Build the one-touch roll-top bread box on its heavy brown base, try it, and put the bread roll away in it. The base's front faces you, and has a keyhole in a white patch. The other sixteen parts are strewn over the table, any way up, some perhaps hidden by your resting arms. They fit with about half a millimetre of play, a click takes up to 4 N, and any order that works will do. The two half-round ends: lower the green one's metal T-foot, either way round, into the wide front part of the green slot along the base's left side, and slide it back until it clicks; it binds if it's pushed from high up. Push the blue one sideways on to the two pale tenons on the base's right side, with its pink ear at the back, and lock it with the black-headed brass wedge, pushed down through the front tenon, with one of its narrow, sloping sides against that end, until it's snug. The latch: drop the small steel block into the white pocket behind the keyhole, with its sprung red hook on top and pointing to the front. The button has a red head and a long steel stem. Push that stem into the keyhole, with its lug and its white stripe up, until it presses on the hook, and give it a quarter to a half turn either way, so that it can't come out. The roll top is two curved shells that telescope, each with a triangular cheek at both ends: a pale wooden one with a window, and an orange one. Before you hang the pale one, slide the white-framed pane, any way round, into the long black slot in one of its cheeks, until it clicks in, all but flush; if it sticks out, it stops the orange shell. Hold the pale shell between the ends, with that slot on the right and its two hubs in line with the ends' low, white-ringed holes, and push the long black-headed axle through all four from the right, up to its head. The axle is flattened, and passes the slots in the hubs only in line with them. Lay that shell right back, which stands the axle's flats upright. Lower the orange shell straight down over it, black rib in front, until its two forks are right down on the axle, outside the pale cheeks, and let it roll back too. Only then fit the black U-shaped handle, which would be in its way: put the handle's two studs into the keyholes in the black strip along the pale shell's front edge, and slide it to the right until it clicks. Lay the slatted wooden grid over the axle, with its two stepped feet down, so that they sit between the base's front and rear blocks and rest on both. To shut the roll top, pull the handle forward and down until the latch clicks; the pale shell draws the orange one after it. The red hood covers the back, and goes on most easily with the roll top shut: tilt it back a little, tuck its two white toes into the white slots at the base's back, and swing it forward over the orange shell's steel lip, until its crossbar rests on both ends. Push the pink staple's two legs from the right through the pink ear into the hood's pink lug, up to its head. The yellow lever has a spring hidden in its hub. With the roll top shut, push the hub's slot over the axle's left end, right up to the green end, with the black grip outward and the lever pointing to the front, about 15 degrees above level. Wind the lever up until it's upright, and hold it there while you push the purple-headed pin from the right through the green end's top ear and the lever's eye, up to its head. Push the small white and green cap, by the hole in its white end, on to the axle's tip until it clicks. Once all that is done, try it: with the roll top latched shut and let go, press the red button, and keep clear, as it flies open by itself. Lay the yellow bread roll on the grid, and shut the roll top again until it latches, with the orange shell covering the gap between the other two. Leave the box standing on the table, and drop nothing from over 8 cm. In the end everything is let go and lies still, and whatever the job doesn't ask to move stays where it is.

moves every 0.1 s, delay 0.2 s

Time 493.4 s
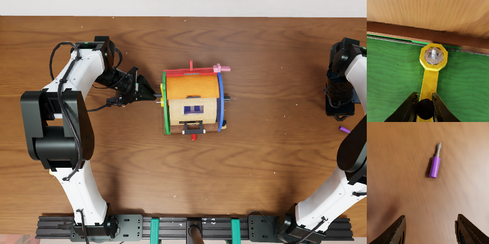C571 R620676315546586480477491403042 L478675330573568493495516599013

R514526485498510491500
R511522486497507493500
R508517488496505494500
R506516488495503496500
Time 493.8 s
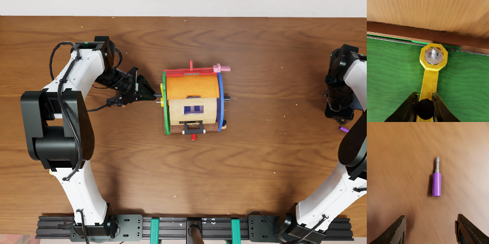C571 R626681314553582477459501409042 L478675330573568493495516599013

R505516489495501497500
R506518488495501497500
R506519487494500498500
R505519487494500498500
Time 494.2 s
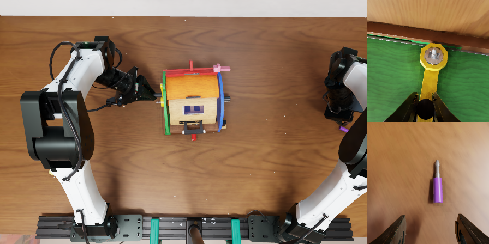C571 R628683313554581476456503410042 L478675330573568493495516599013

R504517488494500498500
R503514489494499498500
R502512490494499498500
R502511490494499498500
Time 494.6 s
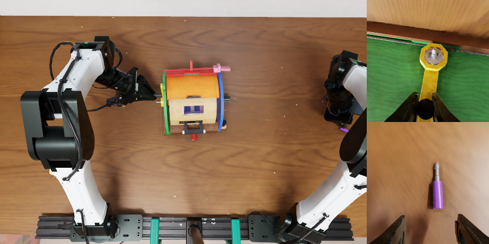C571 R629686313554580476455504411042 L478675330573568493495516599013

R502511490494499499500
R501511490494499499500
R501509491494499499500
R501504495496499499500
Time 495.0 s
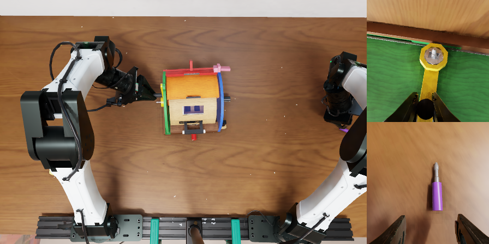C571 R629687312555580476455504411042 L478675330573568493495516599013

R501501498
hold
hold
hold
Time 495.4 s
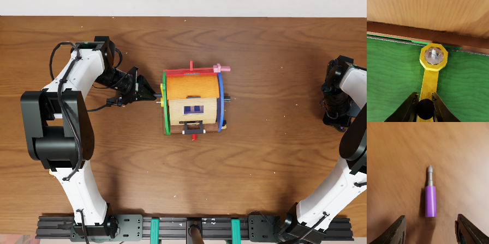C571 R630689310556578472456500410042 L478675330573568493495516599013

hold
R501503500
R502505499500500499500
R503506499
R502504498
R502501499
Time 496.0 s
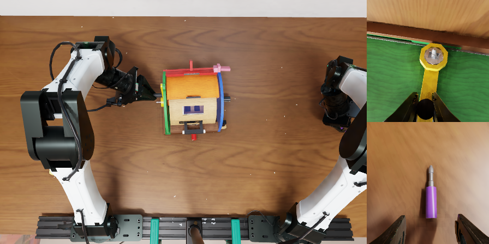C571 R630690310556578472456500410042 L478675330573568493495516599013

hold
hold
R503502499
R505505499
R504505498
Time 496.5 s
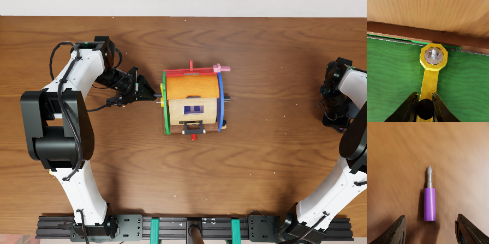C571 R630690310557578472456500410042 L478675330573568493495516599013

R503505497
R503506497
R503505498
R504506497
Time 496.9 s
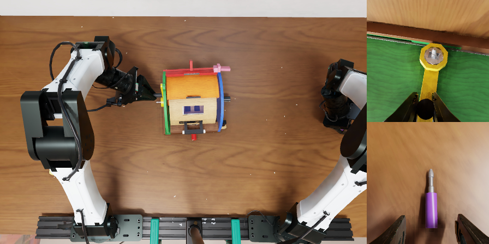C571 R632692309557578472456500410042 L478675330573568493495516599013

R504506498
R504505498
R502503498
hold
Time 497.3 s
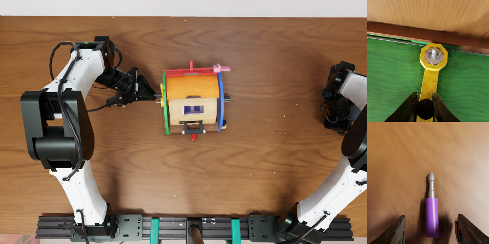C571 R633694308557578472456500410042 L478675330573568493495516599013

hold
hold
R500500500500500499460
R500500500500500499460
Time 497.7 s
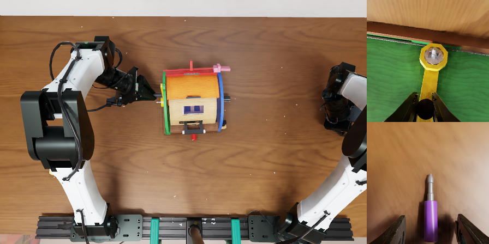C571 R633694308557578472456500410042 L478675330573568493495516599013

R500500500500500500482
R500500501500500500491
R500500501500500500491
R500500501500500500491
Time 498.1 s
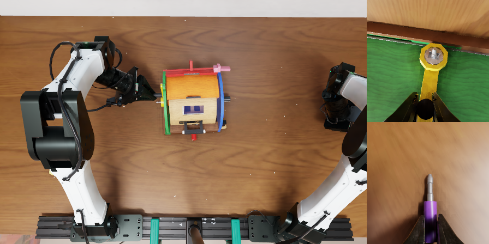C571 R634694308557577472456500410010 L478675330573568493495516599013

R499494501
R500489501
R500475502
R501461504
R503462510505500498491
R505467514508500497491
R504476512507500497491
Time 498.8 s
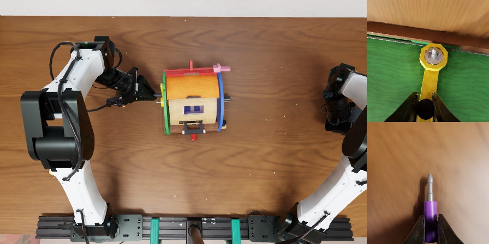C571 R632692305555577467456493410010 L478675330573568493495516599013

R503481509506500498491
R503482508506500498491
R503482508506500498491
R502483508505500498491
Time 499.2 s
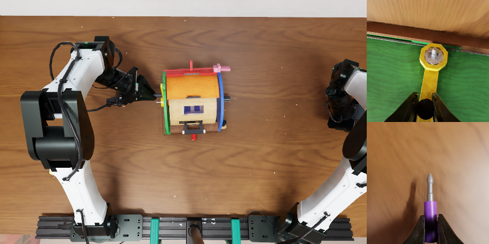C571 R633689306556577468456495410010 L478675330573568493495516599013

R501489506503500499491
R500496502
hold
hold
